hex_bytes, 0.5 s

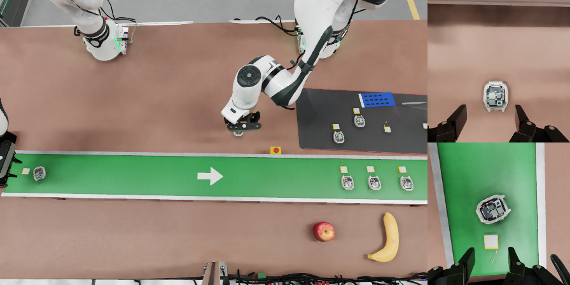R -754 916 225, -1 100 -1, -7 -1 -100, 49. L 96 992 430, 1 100 0, -100 1 -2, 67. Camera 1055, -1 94 33, 100 2 0

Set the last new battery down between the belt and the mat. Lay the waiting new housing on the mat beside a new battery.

7F87FC81C8008008007327FD7FF819800800800434
